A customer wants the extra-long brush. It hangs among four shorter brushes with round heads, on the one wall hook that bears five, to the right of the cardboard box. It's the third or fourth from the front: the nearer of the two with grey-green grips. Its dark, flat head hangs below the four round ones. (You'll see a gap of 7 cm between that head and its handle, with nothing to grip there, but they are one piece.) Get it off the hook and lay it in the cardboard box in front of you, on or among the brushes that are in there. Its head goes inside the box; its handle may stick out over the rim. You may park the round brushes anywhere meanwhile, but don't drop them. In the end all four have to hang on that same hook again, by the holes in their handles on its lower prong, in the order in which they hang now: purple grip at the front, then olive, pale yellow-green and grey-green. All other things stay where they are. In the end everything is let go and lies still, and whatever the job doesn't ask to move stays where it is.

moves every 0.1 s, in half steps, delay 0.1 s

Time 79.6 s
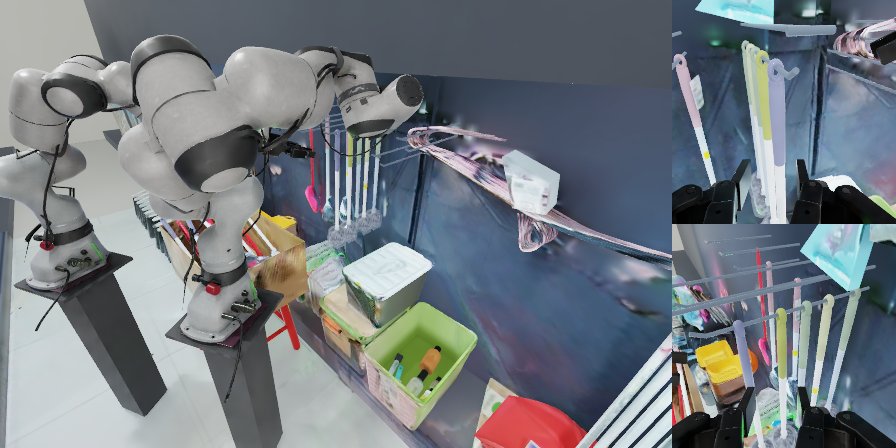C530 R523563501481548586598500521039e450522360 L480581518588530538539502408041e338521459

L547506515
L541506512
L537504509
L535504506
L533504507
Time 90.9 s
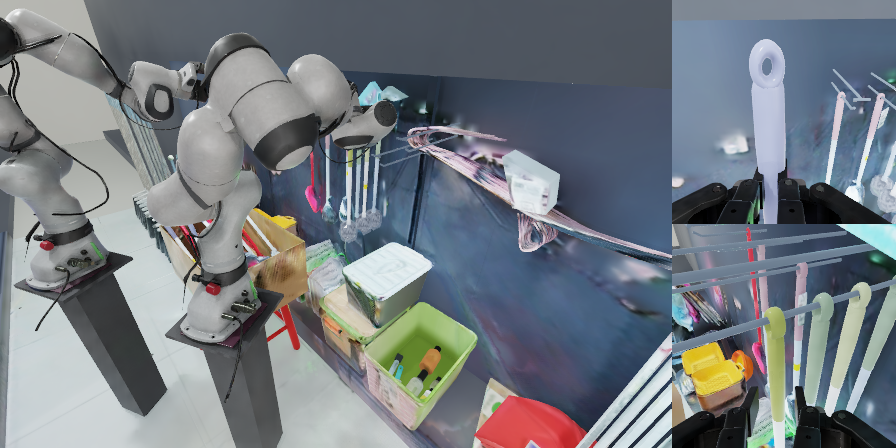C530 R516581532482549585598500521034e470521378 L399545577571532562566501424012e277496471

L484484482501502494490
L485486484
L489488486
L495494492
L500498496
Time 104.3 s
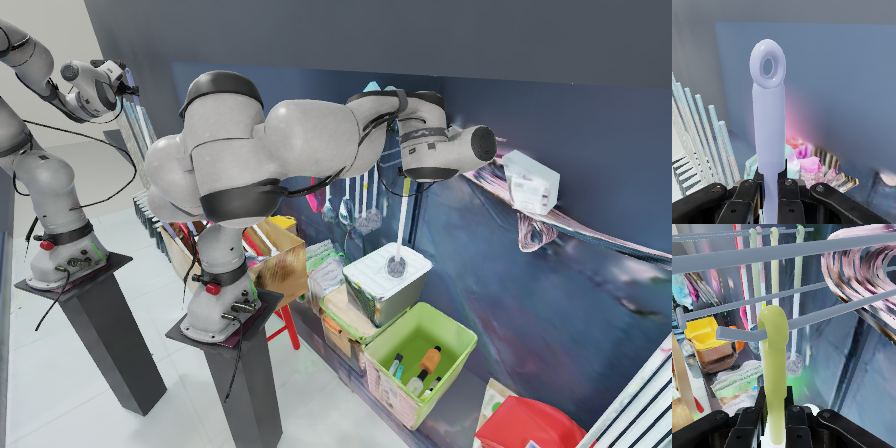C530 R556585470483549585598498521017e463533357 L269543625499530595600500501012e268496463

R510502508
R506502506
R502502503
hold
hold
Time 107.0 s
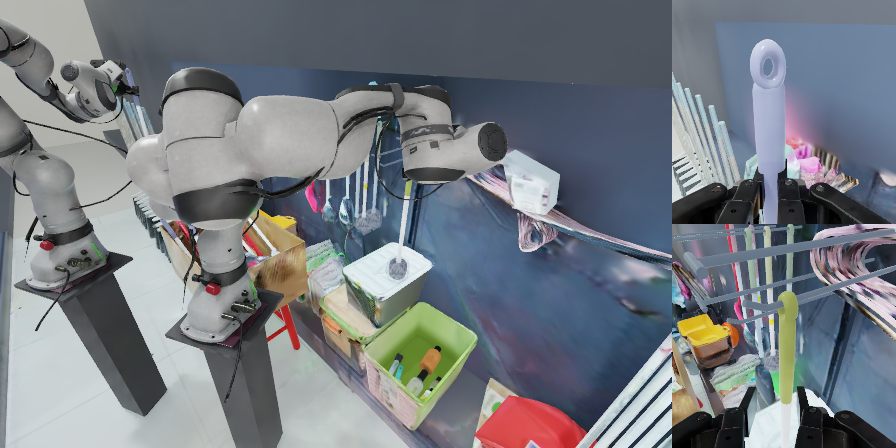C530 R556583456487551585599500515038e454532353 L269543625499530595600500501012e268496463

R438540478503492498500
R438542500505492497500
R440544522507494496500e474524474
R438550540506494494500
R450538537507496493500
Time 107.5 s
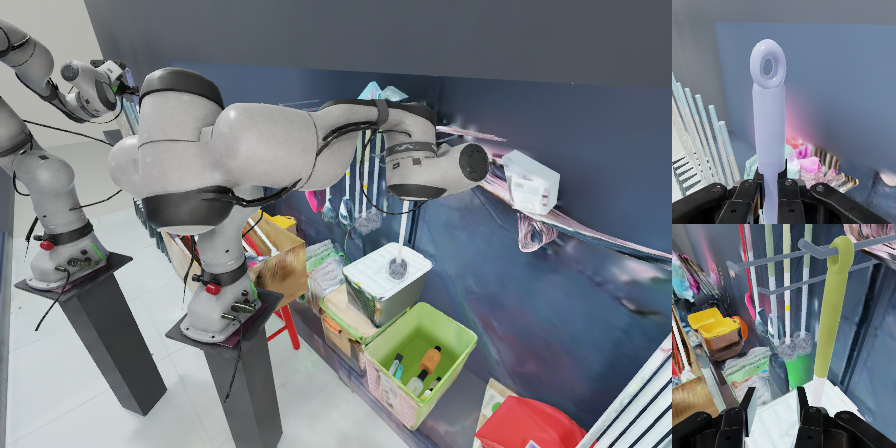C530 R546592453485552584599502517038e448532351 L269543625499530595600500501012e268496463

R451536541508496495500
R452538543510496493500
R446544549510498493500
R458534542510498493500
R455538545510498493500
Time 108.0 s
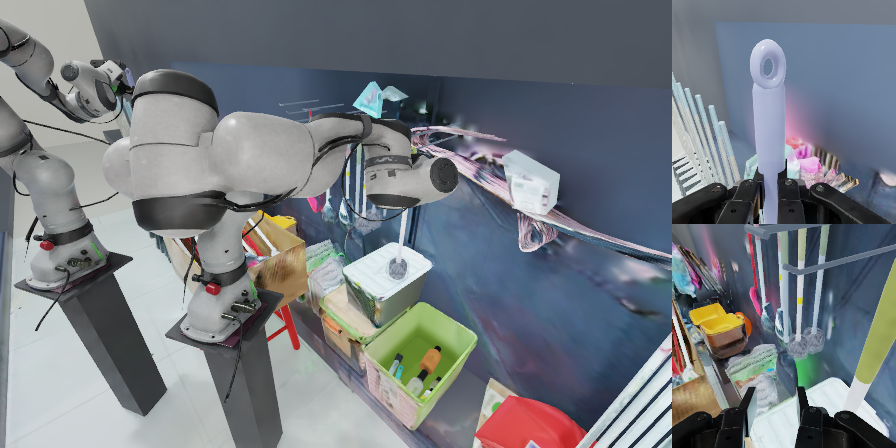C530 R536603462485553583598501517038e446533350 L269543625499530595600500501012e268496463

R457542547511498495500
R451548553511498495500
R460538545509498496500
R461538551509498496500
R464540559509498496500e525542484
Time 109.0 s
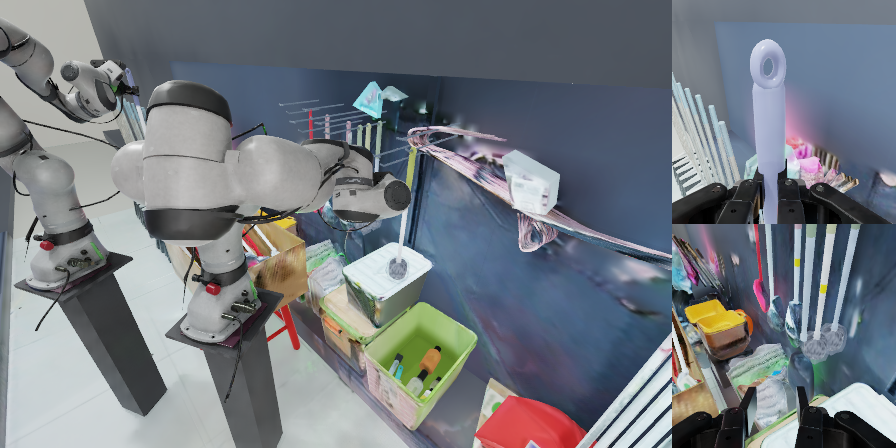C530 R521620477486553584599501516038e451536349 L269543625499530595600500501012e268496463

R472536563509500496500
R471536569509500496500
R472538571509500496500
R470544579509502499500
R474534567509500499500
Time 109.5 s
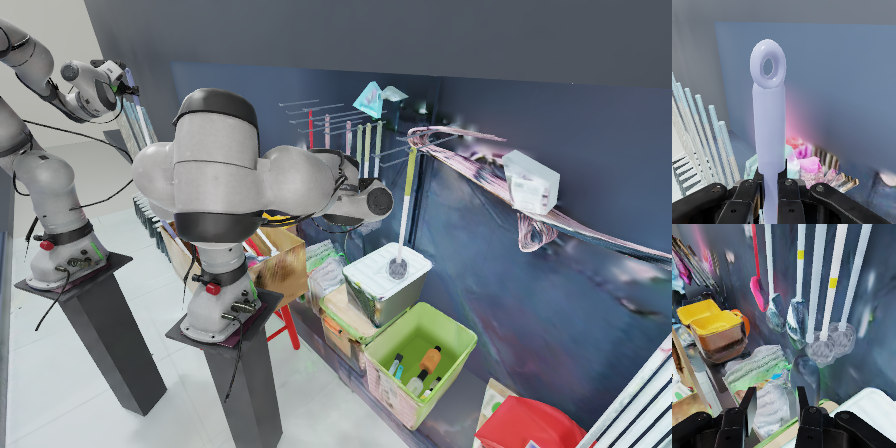C530 R515629489489553584599501513038e461539352 L269543625499530595600500501012e268496463

R472536571509502499500
R474538574509502499500
R468546580509504499500
R473536569509502499500
R477538575509502499495
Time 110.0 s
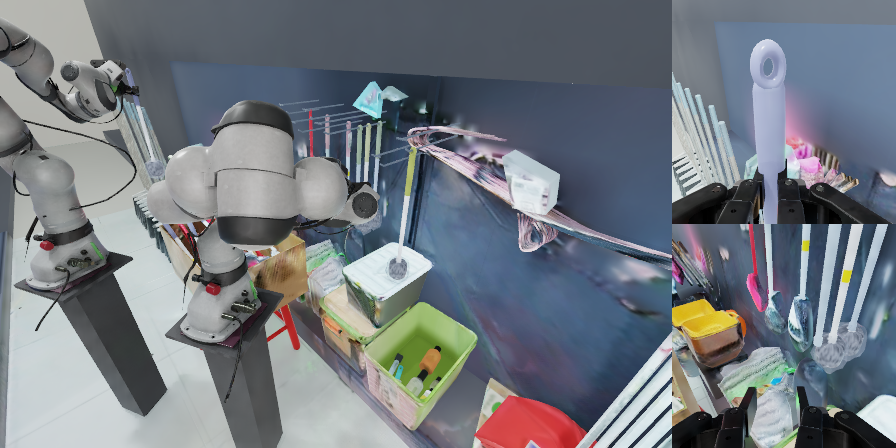C530 R509637500492553584600500510038e473544358 L269543625499530595600500501012e268496463

R483540580507502500495
R484546589508504502500
R488538577508502502500
R508536583507502503500
R526532588507502503500
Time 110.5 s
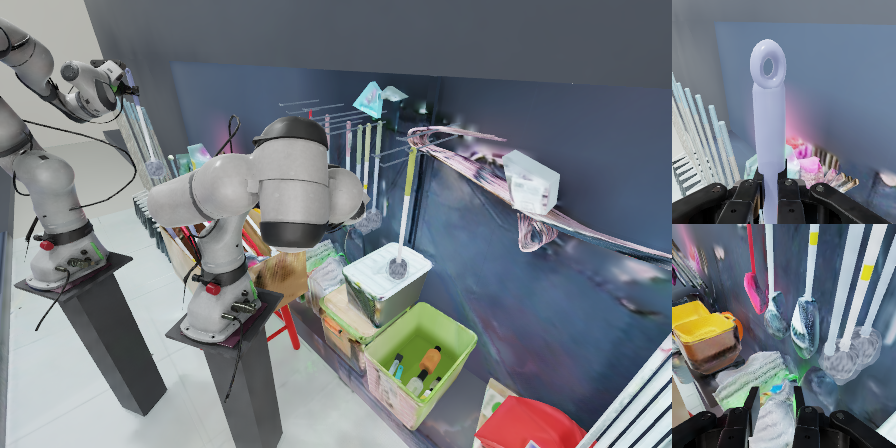C530 R505642511493552585600499508032e484550366 L269543625499530595600500501012e268496463

R540534595507502503500
R535530580505502504500
R540528581505502504500
R548526581
R552524581
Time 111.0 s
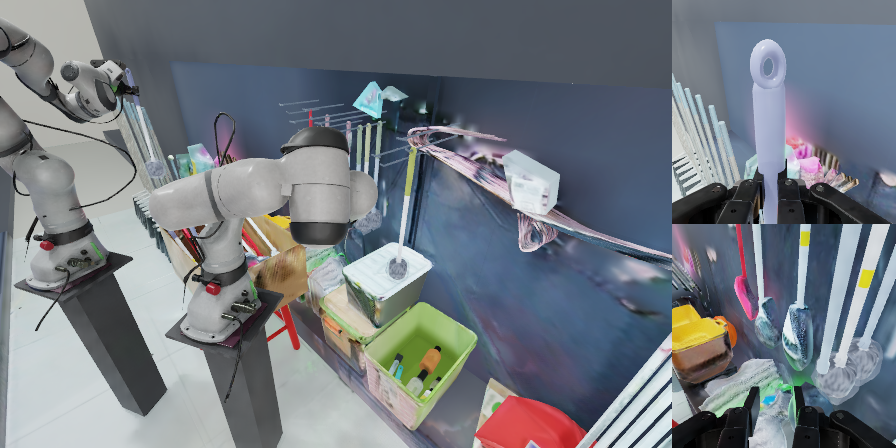C530 R511645524494551586600498508032e494556378 L269543625499530595600500501012e268496463

R547524572
R540526565
R535524554502498506500
R529524545502498506500
R525522539502498506500
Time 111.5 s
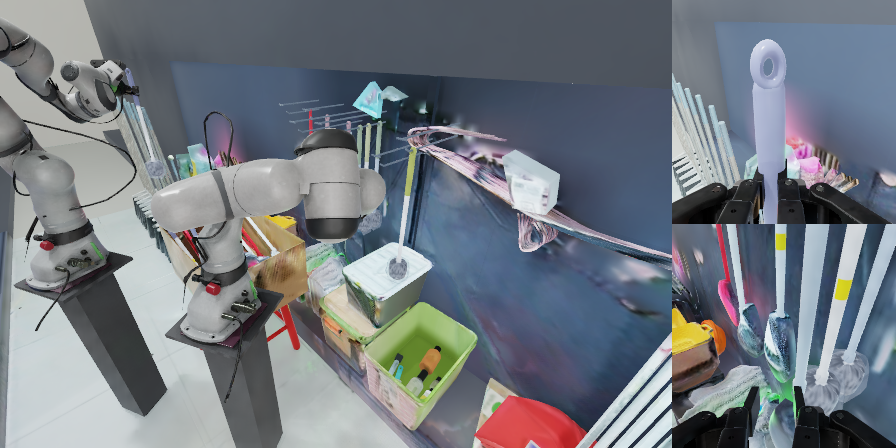C530 R519646534496551586600497506032e498559386 L269543625499530595600500501012e268496463

R519522533502498506500
R513522532503498508500
R510522530503496508500
R510522530503496508500
R510522530502496506500
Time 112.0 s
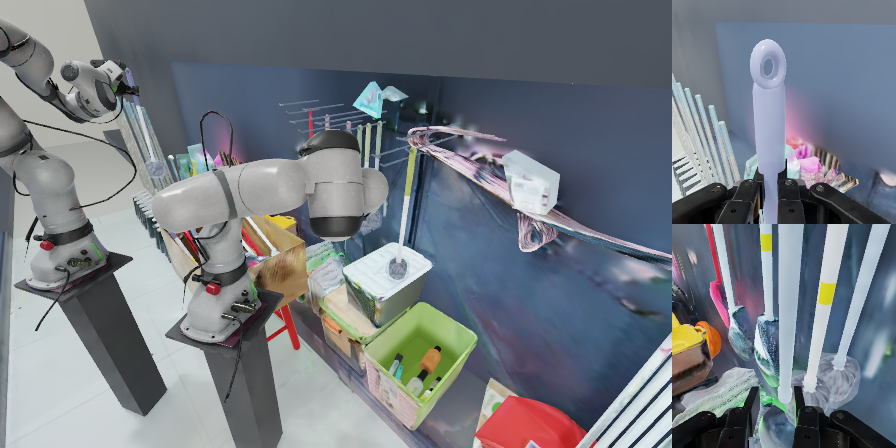C530 R523647537496550586600497506032e499560389 L269543625499530595600500501012e268496463

R506520527502496506500
R501520523500496507500
R499520520500496507500
R496520517500496507500
R495520515500496507500
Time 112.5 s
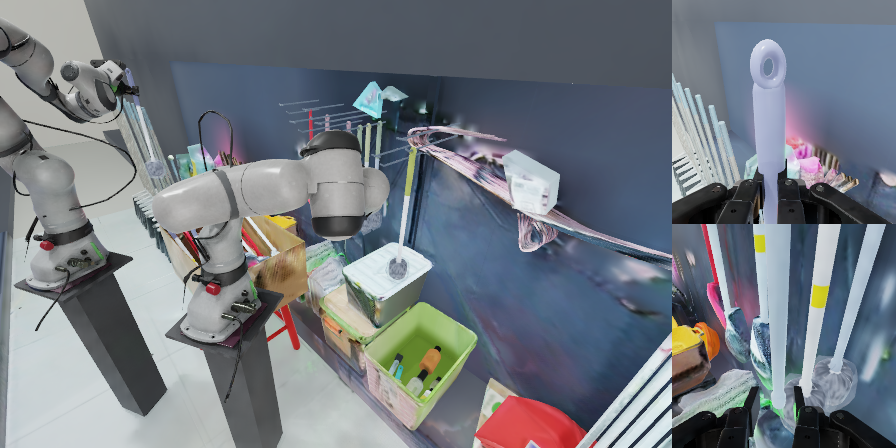C530 R525647538496550586600497506032e500561391 L269543625499530595600500501012e268496463

R494520513500496507500
R496516512
R499510510
R500506507
hold
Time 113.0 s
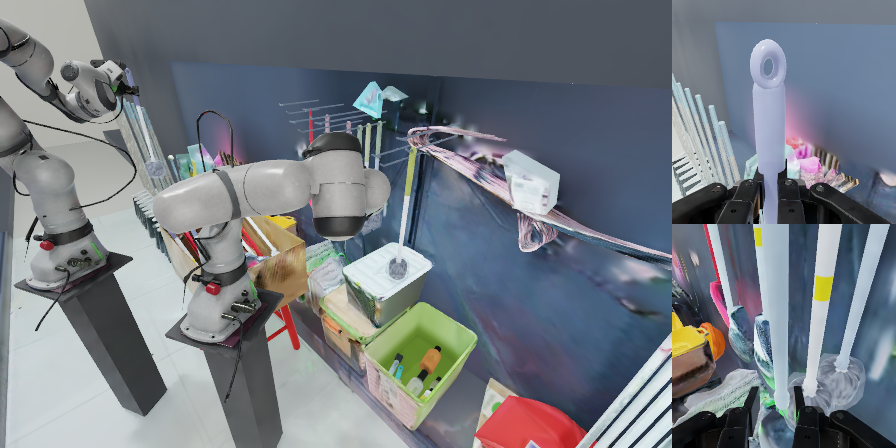C530 R524649540493551586600501507032e501562392 L269543625499530595600500501012e268496463

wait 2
R500498496
R500498496
R499512520
R498526544
R497536559
R500540567
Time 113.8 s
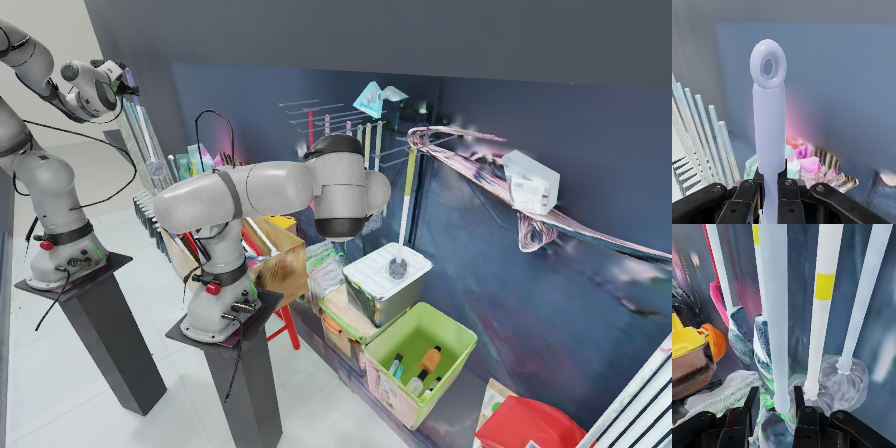C530 R523651543492550586600501509032e502564395 L269543625499530595600500501012e268496463

R504530550
R511518531
R513508513502506496500
R516502502502506496500
R512500500502506496467
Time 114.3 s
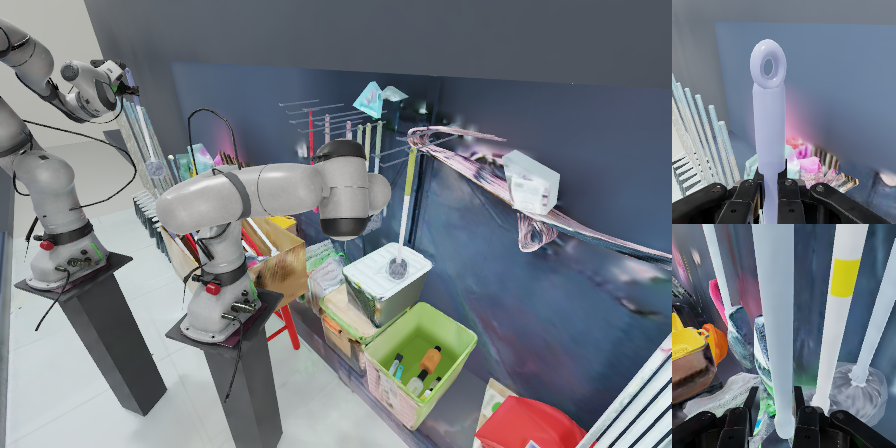C530 R522655550491550586600502510032e504568402 L269543625499530595600500501012e268496463

R509500499501504497467
R506500498501504497471
R503498501501502497481
R500498500501502497484
R497498499500500500484
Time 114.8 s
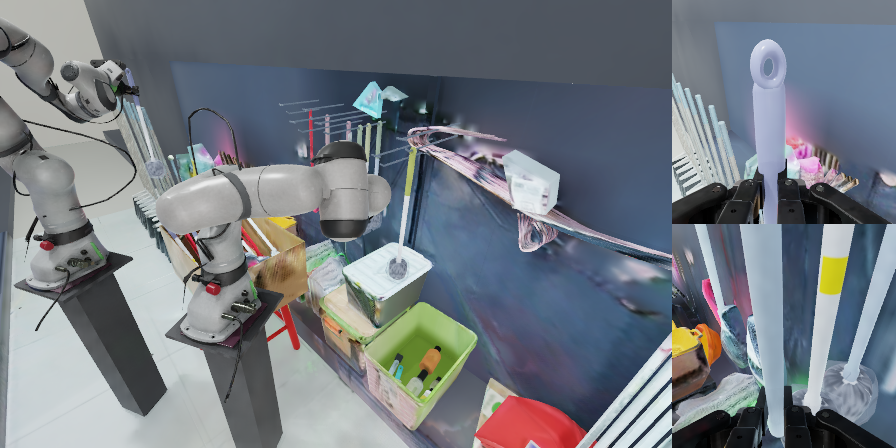C530 R524655550494550586600500507015e504569402 L269543625499530595600500501012e268496463

R496498500500500500484
R494498502
R494498502
R494498502
R496498500
R498492501
R501484502
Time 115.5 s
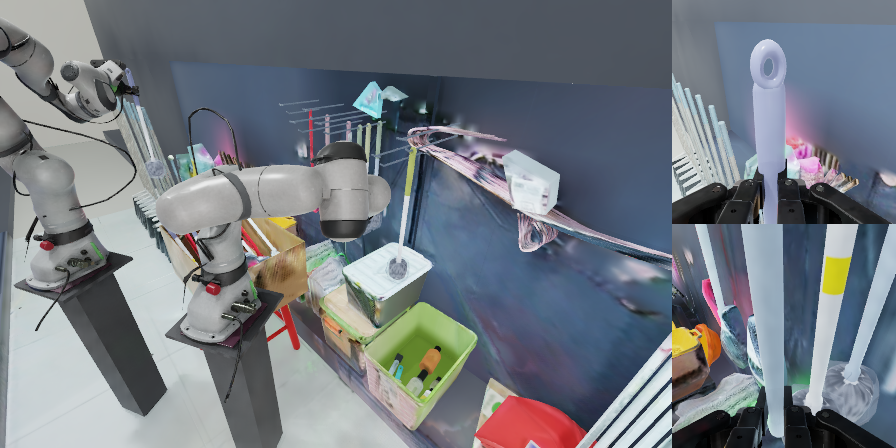C530 R524655550494550586600500507015e504569402 L269543625499530595600500501012e268496463

R484484482
R465486463
R444488443
R432488427
R431486423
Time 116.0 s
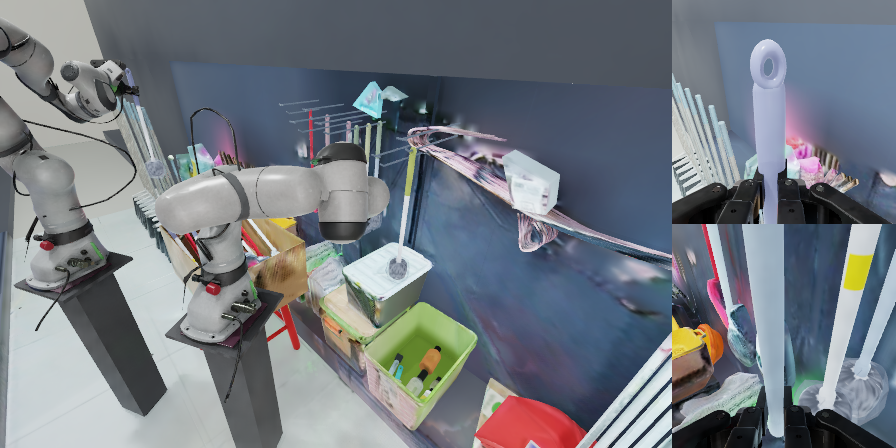C530 R517655545494550586600501506015e503569397 L269543625499530595600500501012e268496463

R430484421
R430486421
R432486425
R449488440
R456490447
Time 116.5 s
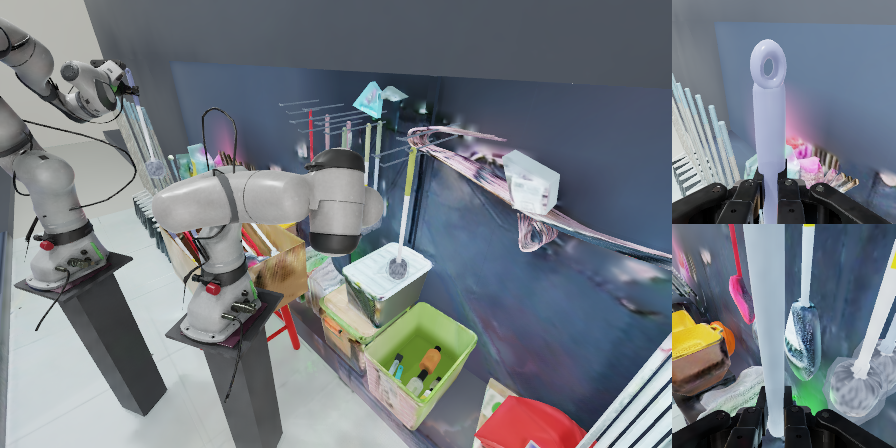C530 R505654534494549587600501506015e500569387 L269543625499530595600500501012e268496463

R464494452
R466498455
R470500457
R475500461
R480500465
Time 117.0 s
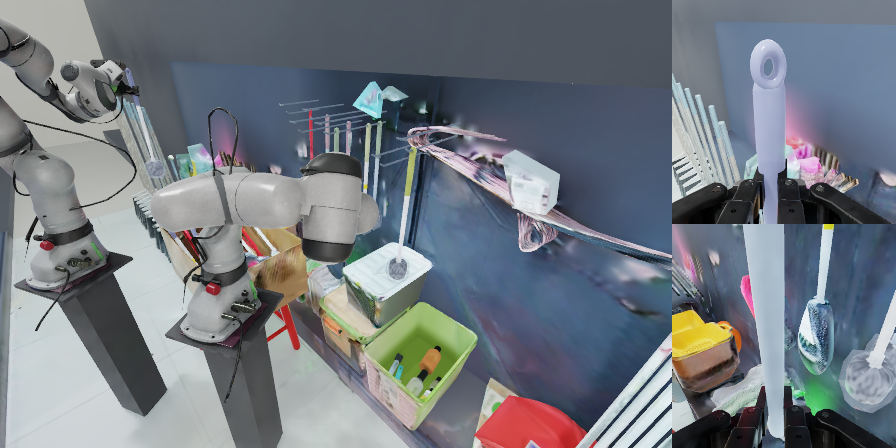C530 R499653528494549587600501506015e498569381 L269543625499530595600500501012e268496463

R484502468
R485502469
R485502469
R486502471
R491502475
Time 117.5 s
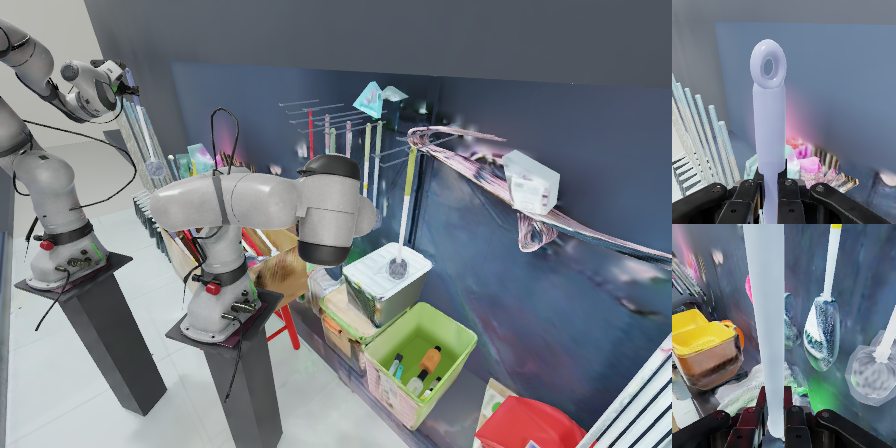C530 R496653526494549587600501506015e497569379 L269543625499530595600500501012e268496463

R495502477
R498502482
R499504484
R499504484
R499504484
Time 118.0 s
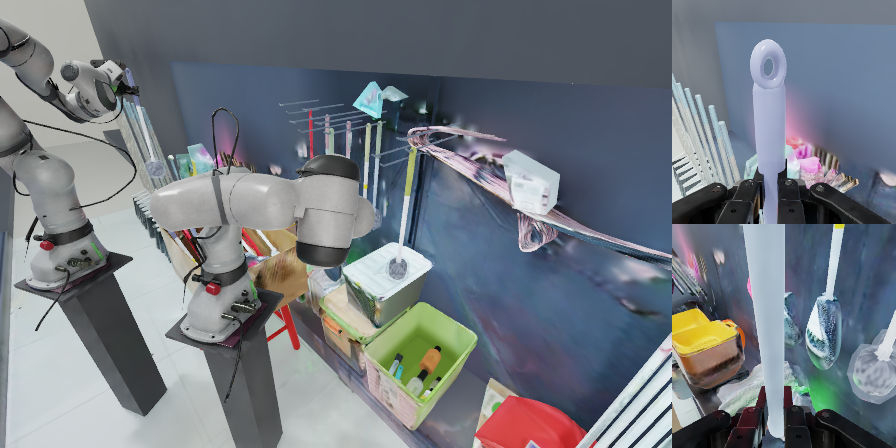C530 R495653525494549587600501507015e496568378 L269543625499530595600500501012e268496463

R500502486
R500500488
R498500494
hold
hold
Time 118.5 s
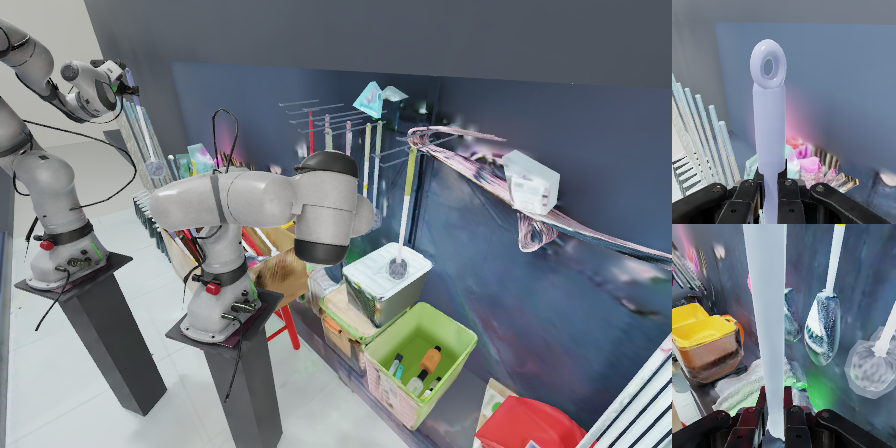C530 R496653522494550586600499507015e495566377 L269543625499530595600500501012e268496463

R498500504
R499500506
R499500506
R500500504
hold
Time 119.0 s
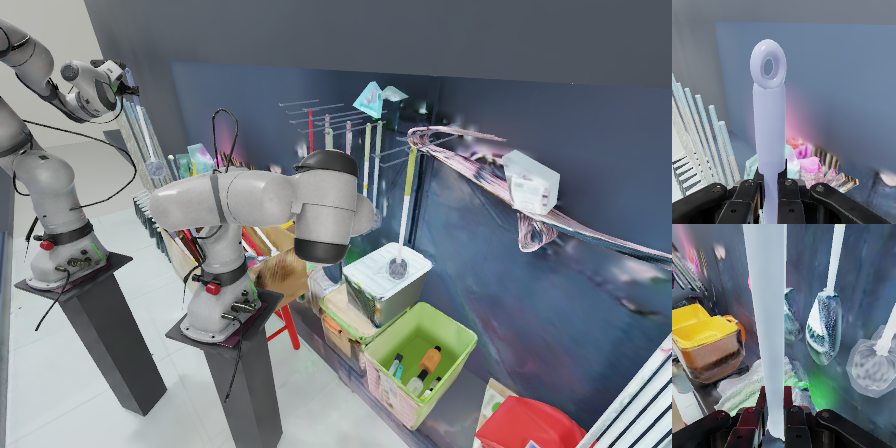C530 R495653523494550586600500507015e495566377 L269543625499530595600500501012e268496463

R502500503
R504500502
R504500502
R504500502
R504500502
R502500503
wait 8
R489498498503500501490
R476498496
R465496487
R459494477
R465494475
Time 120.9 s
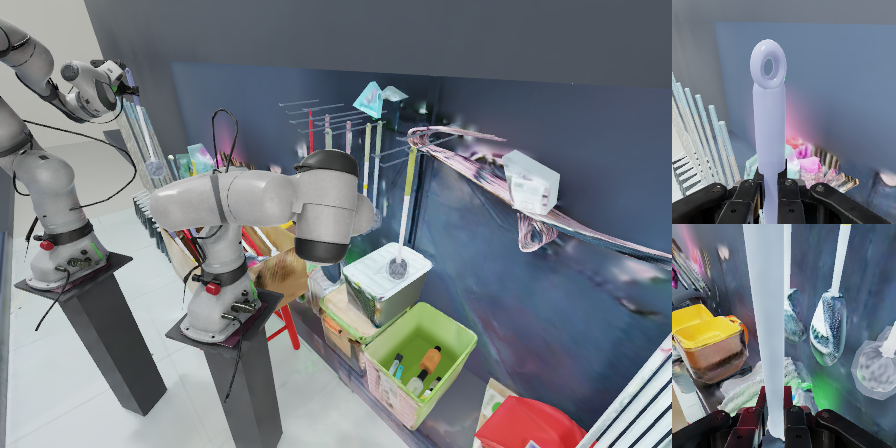C530 R492653523492550586600501509015e495566377 L269543625499530595600500501012e268496463

R472492471505504497490
R475492469507504496490
R476492470507504496490
R479492475507504496490
R483490478509500492490
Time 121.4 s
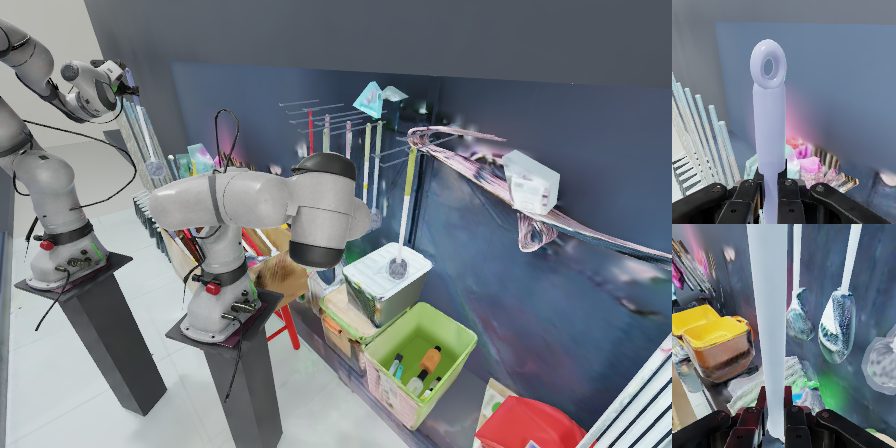C530 R489653519492549587600502508015e493567373 L269543625499530595600500501012e268496463

R484488479513496487490
R486488483511496488490
R486484485513490487490
R484482486516486487490
R485484488512488490490
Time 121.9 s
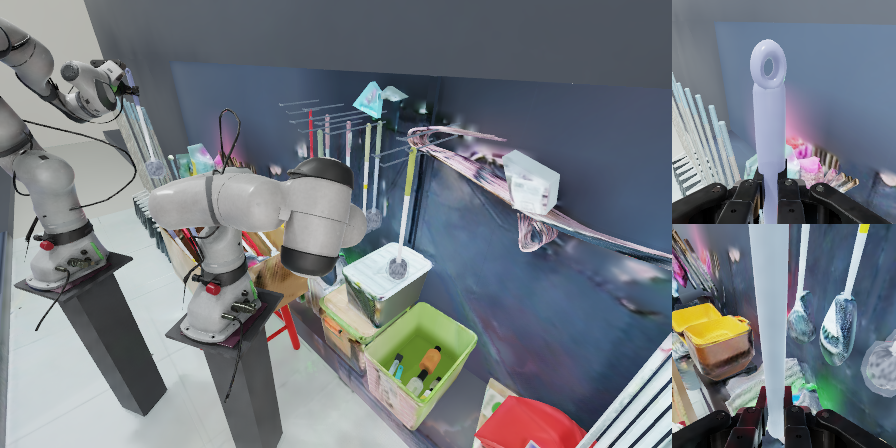C530 R487652517491547588599495513015e491567369 L269543625499530595600500501012e268496463

R491488489510492493490
R490490495508496495490
R489492498507498496490
R488492500507498496490
R488492500508498497490
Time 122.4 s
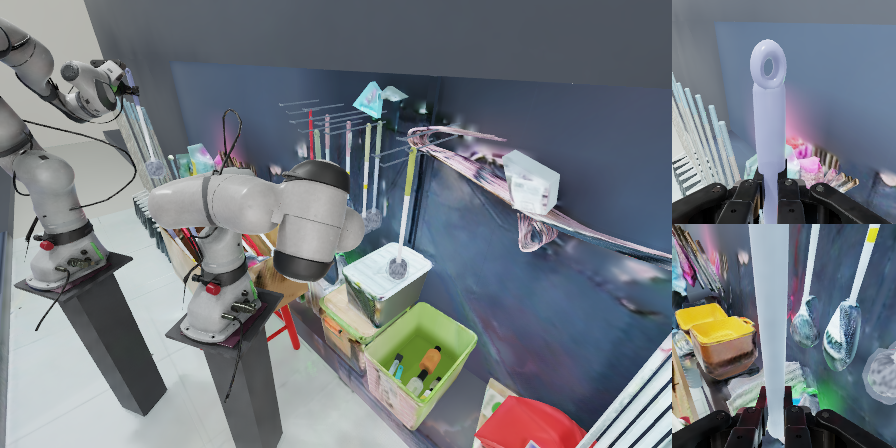C530 R488651516489546588599493516015e489568367 L269543625499530595600500501012e268496463

R490492499508500497490
R494494499506500498490
R499496498
hold
hold
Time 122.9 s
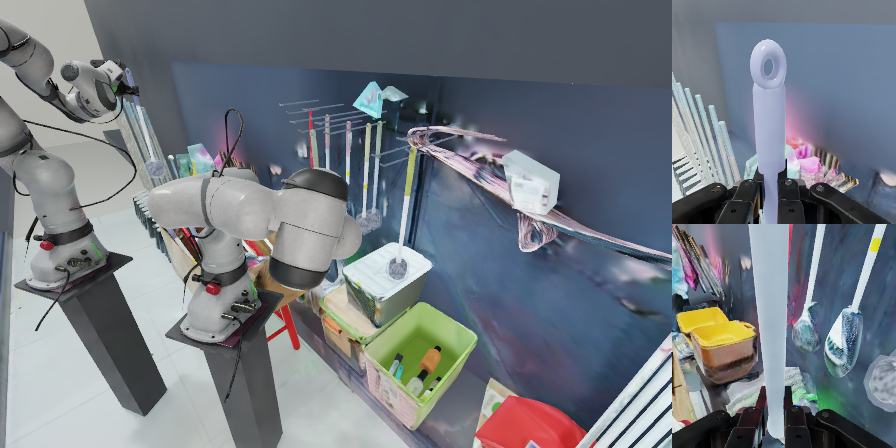C530 R486650515489543590598491516015e488570365 L269543625499530595600500501012e268496463

hold
hold
hold
R500486493500492496490
R503470486500484493490
R510446475502472484490
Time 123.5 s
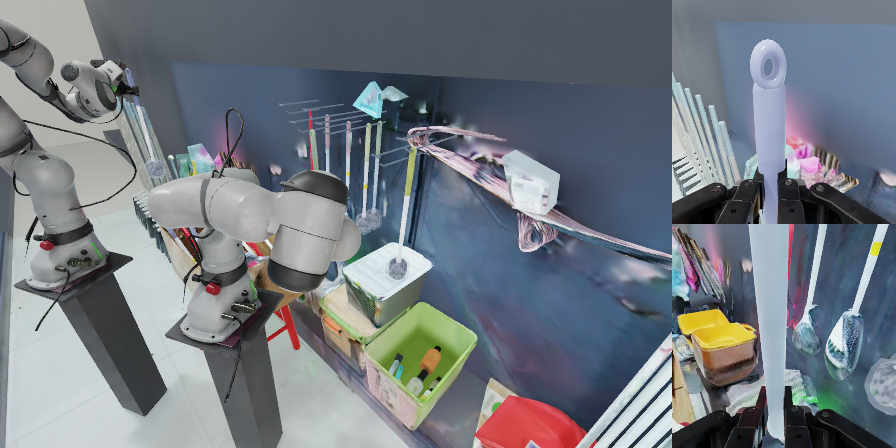C530 R485649516488542590598491518015e487570363 L269543625499530595600500501012e268496463

R519430464500464478490
R525424453500458474490
R521424448497456473490
R515424450494456473490
R510422453494456473490
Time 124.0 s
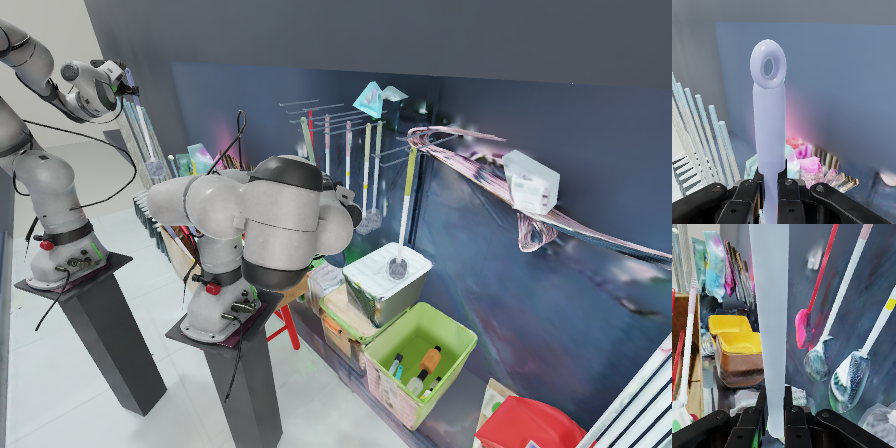C530 R488633510470539587588476541015e476560354 L269543625499530595600500501012e268496463

R497418454484458472490
R486412452477460472490
R469416451464468473490e432378508
R454424451453478475490e418366517
R442434454444488476490
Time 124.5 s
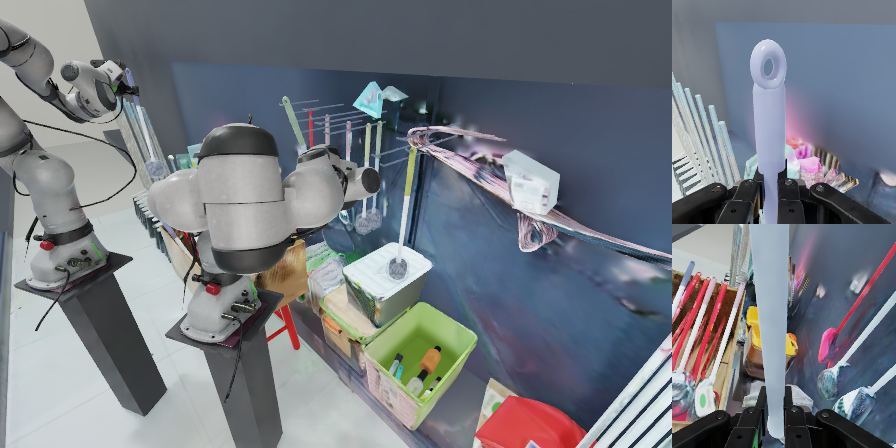C530 R485613502458552575570466563015e463546351 L269543625499530595600500501012e268496463

R431444456441494479490
R424458463439498480490
R423466469439500480490
R418476487442500480490
R416482502443502482490
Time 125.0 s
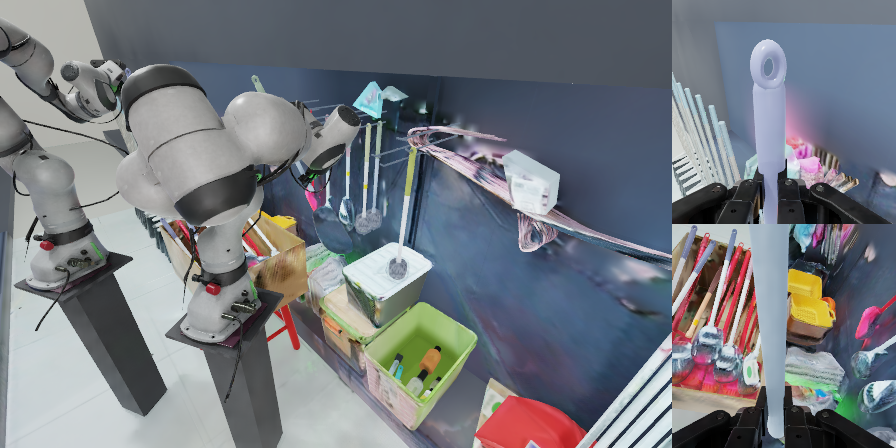C530 R471601495464578551561479576015e449529354 L269543625499530595600500501012e268496463

R439494508458502487490
R440508525464504488490
R435516540466504491490
R426518548466502491490
R419524559466502491490
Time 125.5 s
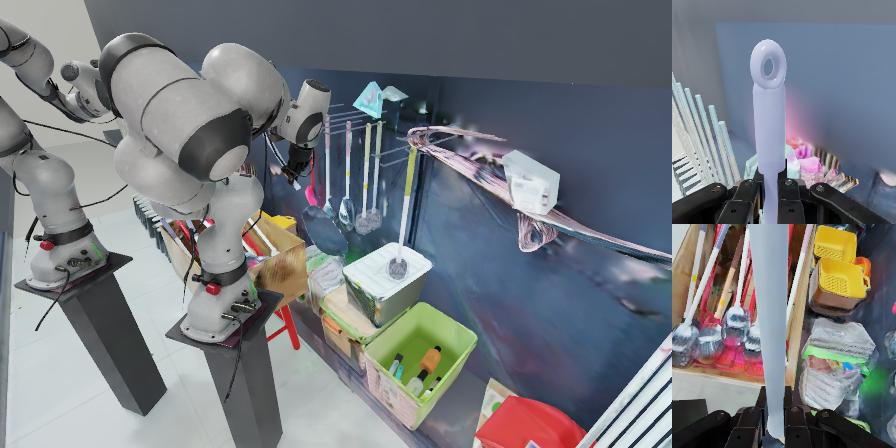C530 R459602497471590532559490580015e446518364 L269543625499530595600500501012e268496463

R422526567469502492490
R425530575470502491490
R443522567478504492490
R444524572478506492490
R439526575478506492490
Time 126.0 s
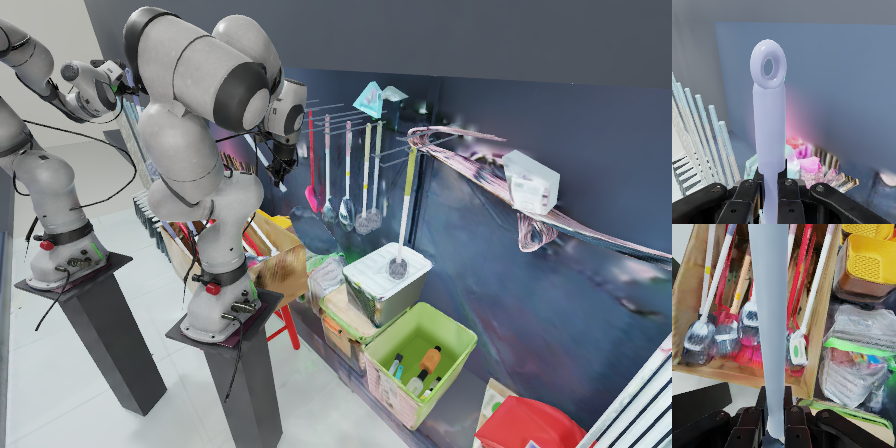C530 R447608504476596516556500583015e448507381 L269543625499530595600500501012e268496463

R431528580477506491490
R440524572483506492490
R437528576482504490490
R433530577479504490490
R424532582476506489490
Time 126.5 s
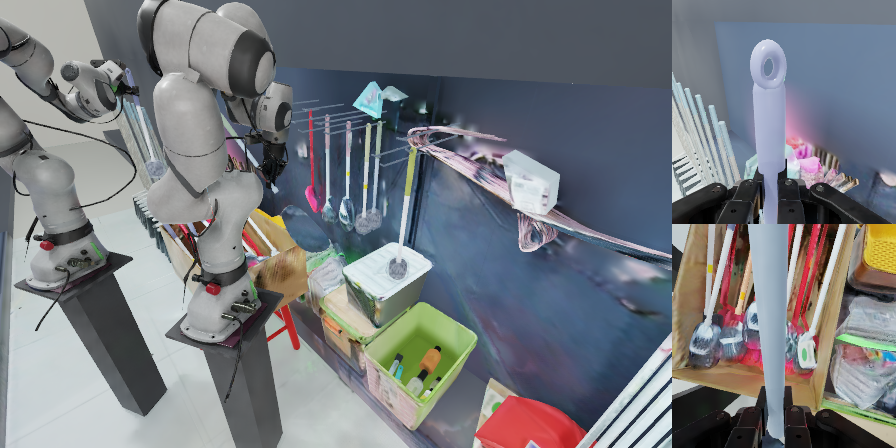C530 R437613512480598504555508583015e445500400 L269543625499530595600500501012e268496463

R435528573481506489490
R432530572478504488490
R428532570476504489490
R419534574474504488490
R431528563479504490490
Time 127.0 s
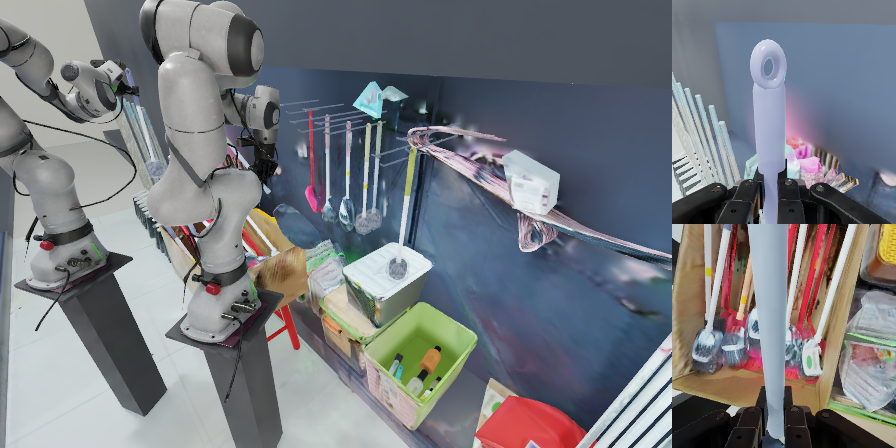C530 R427618522485599493555515582015e436497420 L269543625499530595600500501012e268496463

R426532567478504488490
R422534567478504488490
R413536572475504487490
R424532563479504490490
R421538565478502488490
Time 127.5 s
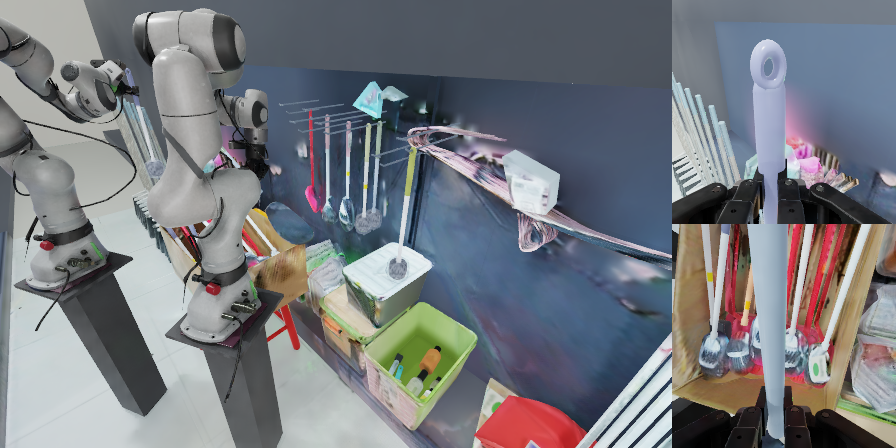C530 R418622529490598482555521581015e423499436 L269543625499530595600500501012e268496463

R417542568478502488490
R410544570476502489490
R420538561480504491490
R420548561482504490490
R422558560482504490490
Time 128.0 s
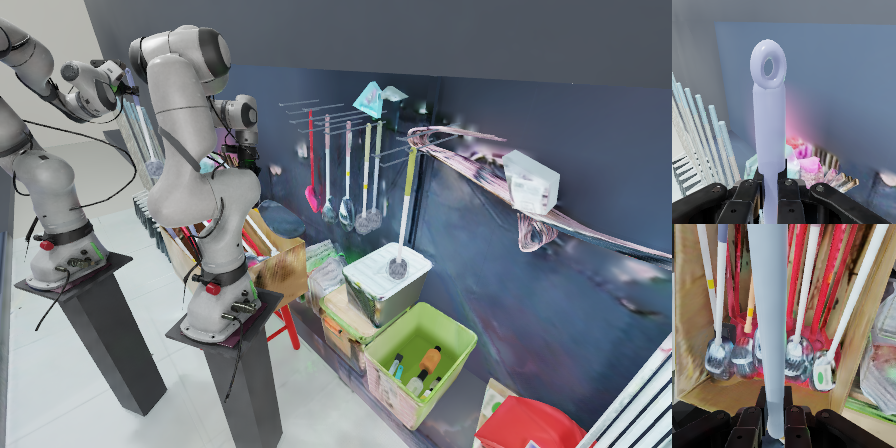C530 R407628539496595469555527579015e408508454 L269543625499530595600500501012e268496463

R417566563480504491490
R428558554483504492490
R433570551486504493490
R434580549487506494490e467588581
R432588549488506496490e471596581
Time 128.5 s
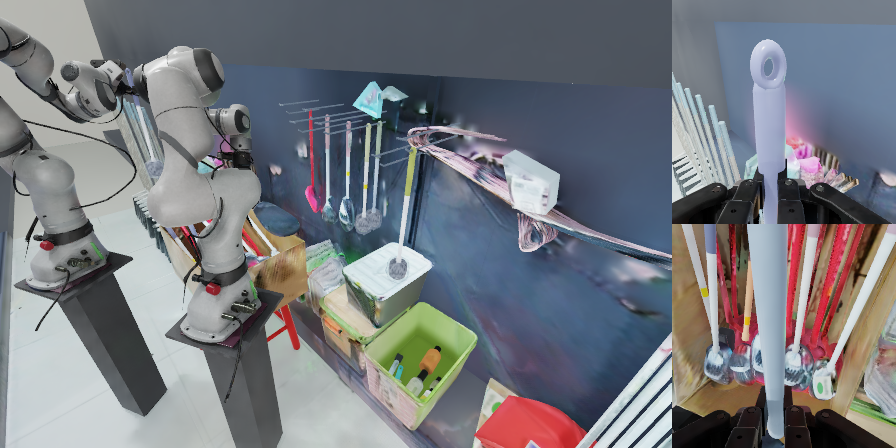C530 R400638546502592461555531577015e399519466 L269543625499530595600500501012e268496463

R439572539489506498490
R445580536492506498490
R445586533493506500490
R442596532493508500490
R447582525496508500490
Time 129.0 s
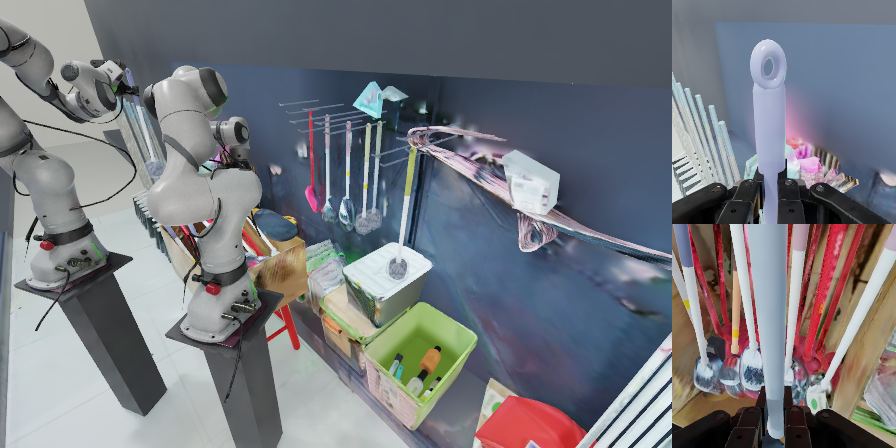C530 R396650552503591458556533576015e397530475 L269543625499530595600500501012e268496463

R449588524496506500490
R448592526496506500490
R446596527497506499490
R450596525498508501490
R453590519498508501490
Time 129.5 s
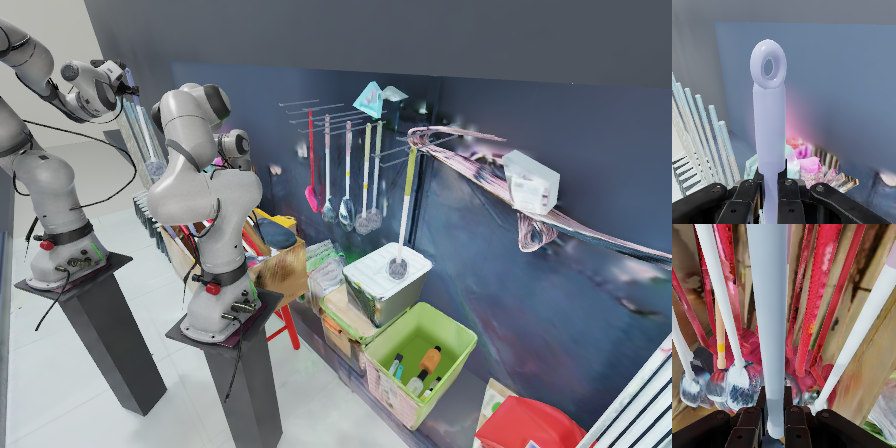C530 R394663555504590456556535575015e395541482 L269543625499530595600500501012e268496463

R454580518501508502490
R456560517501508502490
R457550514501508502490
R457544511502508503490
R458544508502508503490e503530512
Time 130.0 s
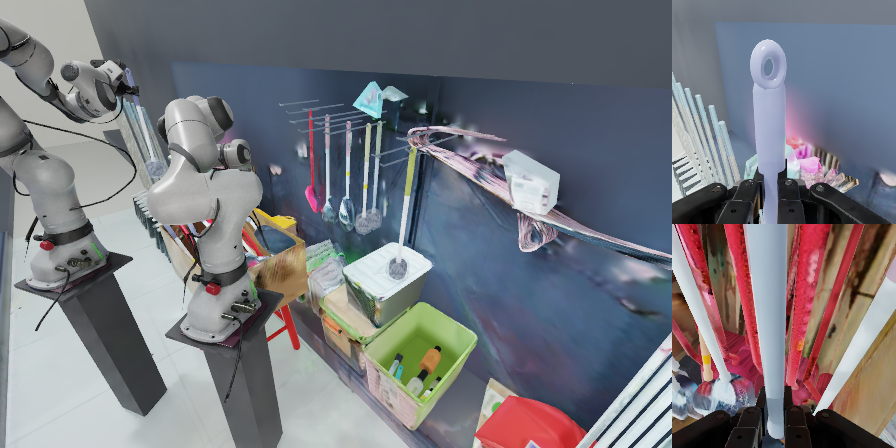C530 R394673556505589454556535575015e395549485 L269543625499530595600500501012e268496463

R457544507502508503490
R458544505503508501490
R463542505503506501490
R464542504502506499490
R464538504502506499490
